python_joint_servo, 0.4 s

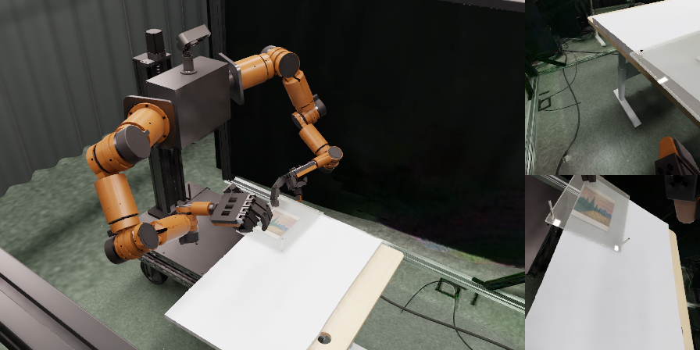R joints 124 -62 1 94 -70 -103 -49, 463 -244 242, 37 56 -74, -88 48 -8, 34, tips -94 -77 145, -94 -112 149, -68 -127 146, -37 -90 42, -19 -109 34. L joints -99 -73 -84 55 -112 -91 -20, 354 171 12, 41 -22 -88, 16 -94 31, 131, tips -95 53 164, -164 192 133, -140 215 130, -37 91 42, -19 109 35. Camera 1210 -1358 1351, -46 68 -56, 83 56 0
right.servo_j([2.167, -1.087, 0.022, 1.633, -1.229, -1.793, -0.847])
right.gripper.move(0.034)
right.move_thumb(-0.094, -0.077, 0.145)
right.move_index(-0.094, -0.112, 0.149)
right.move_middle(-0.068, -0.127, 0.146)
right.move_ring(-0.037, -0.090, 0.042)
right.move_little(-0.019, -0.109, 0.034)
left.servo_j([-1.732, -1.275, -1.464, 0.966, -1.963, -1.595, -0.356])
left.gripper.move(0.131)
left.move_thumb(-0.095, 0.053, 0.164)
left.move_index(-0.164, 0.192, 0.133)
left.move_middle(-0.140, 0.215, 0.130)
left.move_ring(-0.037, 0.091, 0.042)
left.move_little(-0.019, 0.109, 0.035)

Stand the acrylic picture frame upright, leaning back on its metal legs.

right.servo_j([2.171, -1.072, 0.028, 1.622, -1.233, -1.788, -0.811])
right.gripper.move(0.033)
right.move_thumb(-0.094, -0.078, 0.145)
right.move_ring(-0.037, -0.090, 0.043)
right.move_little(-0.019, -0.110, 0.034)
left.servo_j([-1.741, -1.283, -1.460, 0.935, -1.957, -1.599, -0.333])
left.gripper.move(0.130)
left.move_index(-0.164, 0.191, 0.133)
left.move_middle(-0.140, 0.214, 0.130)
left.move_ring(-0.037, 0.091, 0.043)
left.move_little(-0.018, 0.109, 0.035)
